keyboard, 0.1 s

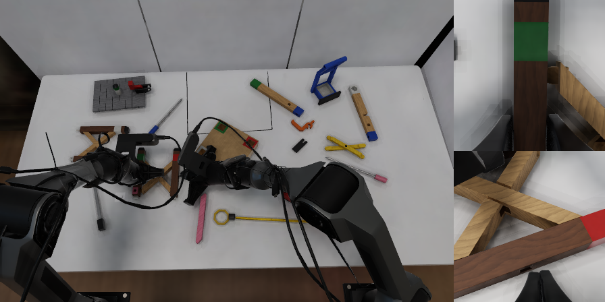R -131 847 326, -66 71 24, 34 0 94, 0. L -257 848 327, -1 97 25, 100 1 0, 21. Camera 861, -2 90 43, 100 2 0

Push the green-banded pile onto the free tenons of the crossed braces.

L> d2 x1
